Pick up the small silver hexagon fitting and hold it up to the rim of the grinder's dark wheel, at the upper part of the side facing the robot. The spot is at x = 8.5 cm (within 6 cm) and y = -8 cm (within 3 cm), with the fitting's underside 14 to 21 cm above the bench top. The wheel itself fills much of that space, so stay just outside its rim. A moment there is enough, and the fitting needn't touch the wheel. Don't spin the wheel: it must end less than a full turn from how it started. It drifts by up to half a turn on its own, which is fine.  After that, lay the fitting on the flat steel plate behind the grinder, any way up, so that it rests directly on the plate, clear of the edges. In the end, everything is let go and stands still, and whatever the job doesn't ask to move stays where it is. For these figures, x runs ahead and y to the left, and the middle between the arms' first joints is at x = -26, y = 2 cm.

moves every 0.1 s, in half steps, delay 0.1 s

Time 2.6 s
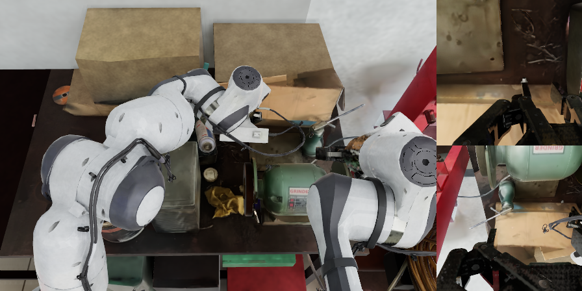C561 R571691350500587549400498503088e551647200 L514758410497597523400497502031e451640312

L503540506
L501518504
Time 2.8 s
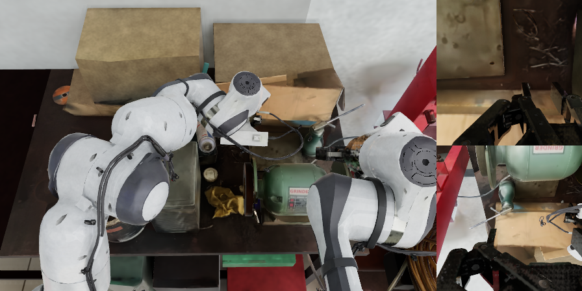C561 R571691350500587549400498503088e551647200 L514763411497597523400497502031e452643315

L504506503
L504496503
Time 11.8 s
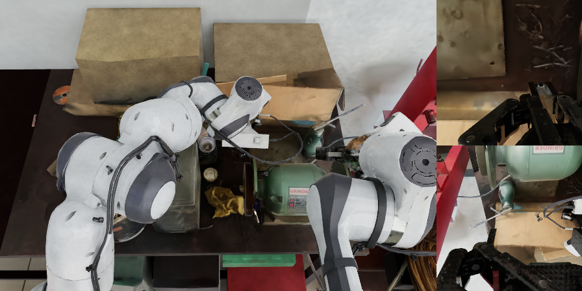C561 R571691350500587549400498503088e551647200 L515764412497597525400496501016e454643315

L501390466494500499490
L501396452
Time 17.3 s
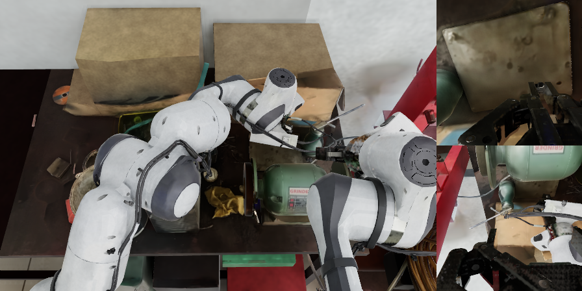C561 R571691350500587549400498503088e551647200 L541773406501600507402500519016e465659322

L501548504
L503540505
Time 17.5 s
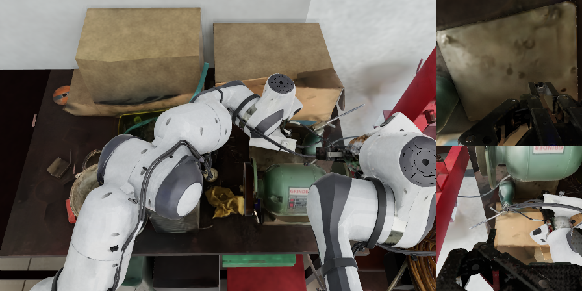C561 R571691350500587549400498503088e551647200 L541778406501600507402500519016e466661324

L503534505
L502524502
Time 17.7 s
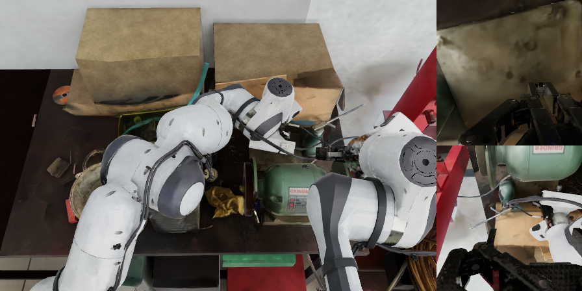C561 R571691350500587549400498503088e551647200 L541782406501600507402500519016e467663325

L500518502
L502510502
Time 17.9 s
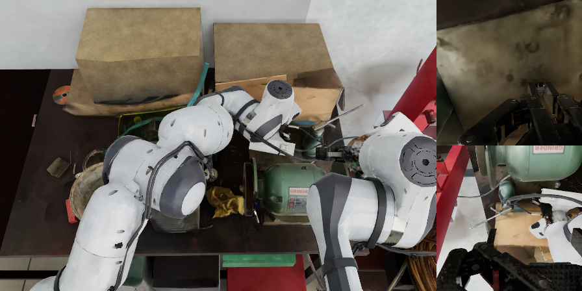C561 R571691350500587549400498503088e551647200 L541784406501600507402500519016e467664325

L502508502
L502504502
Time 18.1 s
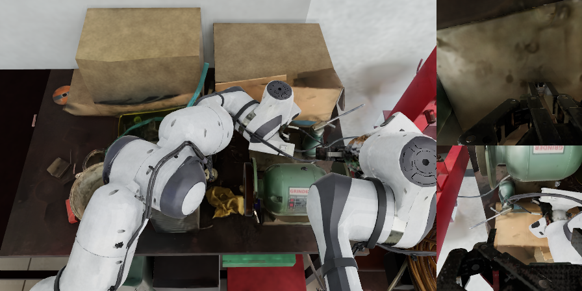C561 R571691350500587549400498503088e551647200 L541784406501600507402500519016e467664325

L500506500
L500506500
L502506500
hold
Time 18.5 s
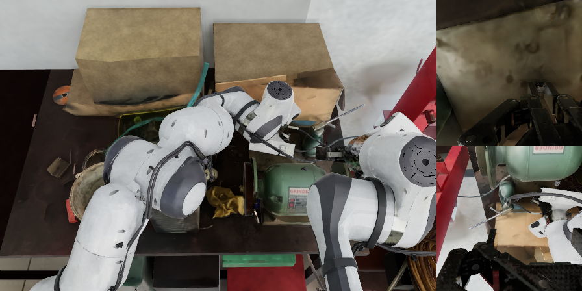C561 R571691350500587549400498503088e551647200 L541785406501600507402500519016e467665325

hold
hold
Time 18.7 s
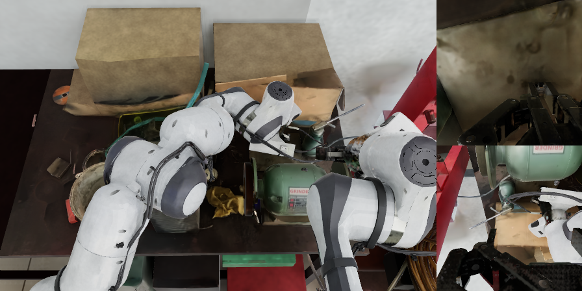C561 R571691350500587549400498503088e551647200 L541785406501600507402500519016e468665325

hold
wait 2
L500500500500500500518
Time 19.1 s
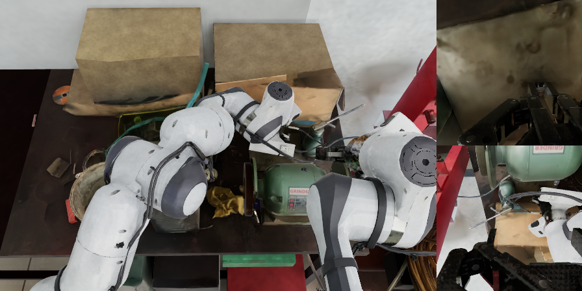C561 R571691350500587549400498503088e551647200 L541785406501600507402500519016e468665325

L500500500500500500518
L500500500500500500518
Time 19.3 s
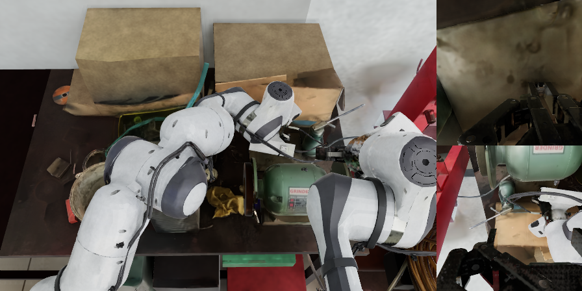C561 R571691350500587549400498503088e551647200 L541785406501600507402500519020e468665325

L500500500498500500509
hold
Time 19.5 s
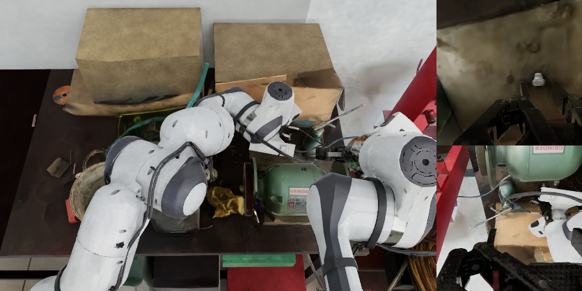C561 R571691350500587549400498503088e551647200 L541785406501600507402500519034e468665325

hold
hold
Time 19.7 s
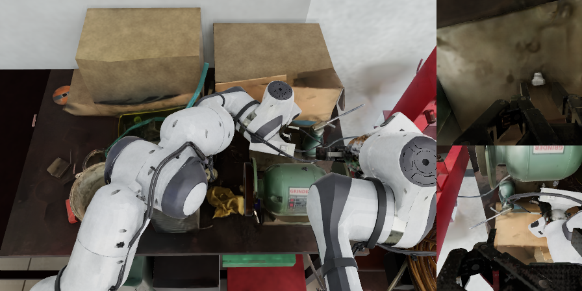C561 R571691350500587549400498503088e551647200 L541785407501600507402500519034e468665325

hold
hold
hold
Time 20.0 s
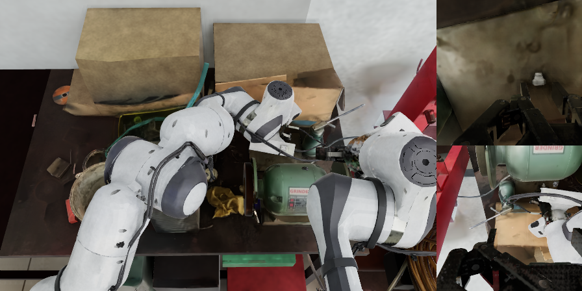C561 R571691350500587549400498503088e551647200 L541785406501600506402500519034e468665325

hold
L498478500
L498458500
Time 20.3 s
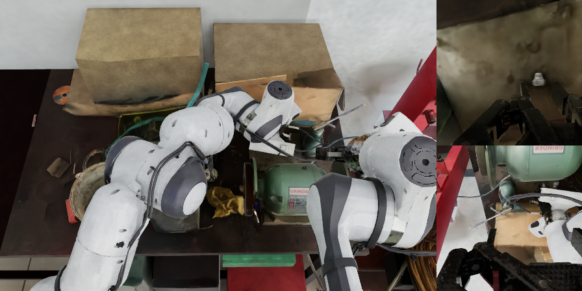C561 R571691350500587549400498503088e551647200 L542785406501600506402500519034e467665325

L498424498500502502522
L499412494500502502522
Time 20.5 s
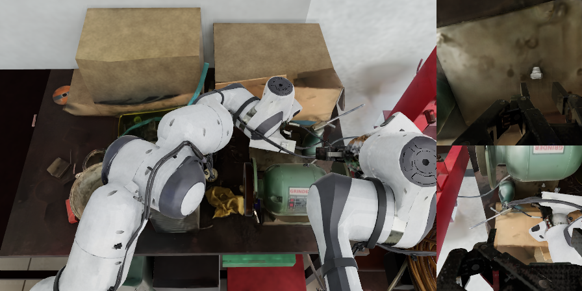C561 R571691350500587549400498503088e551647200 L542779407501600506402500520035e467662324

L499406494500500500538
L497406495500498500528
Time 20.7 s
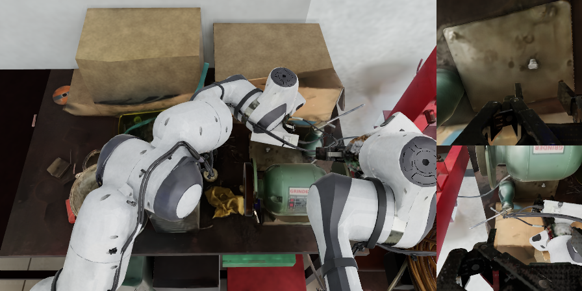C561 R571691350500587549400498503088e551647200 L542769406501600507402500520052e466658322

L497420495500500500531
L499434496500500500521
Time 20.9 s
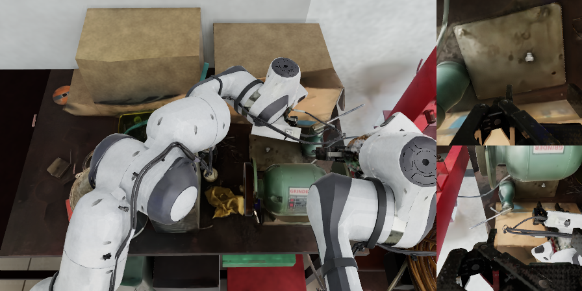C561 R571691350500587549400498503088e551647200 L542760406501600507402500520071e464653319

L500470498500500500512
L498494500
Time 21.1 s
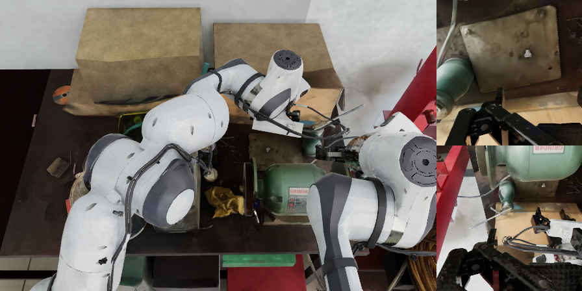C561 R571691350500587549400498503088e551647200 L542754406501600507402500520086e463651317

L500504500
hold
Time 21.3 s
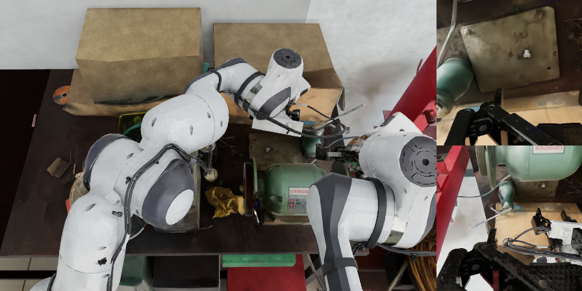C561 R571691350500587549400498503088e551647200 L541754406501600506402500520087e463651317

hold
hold
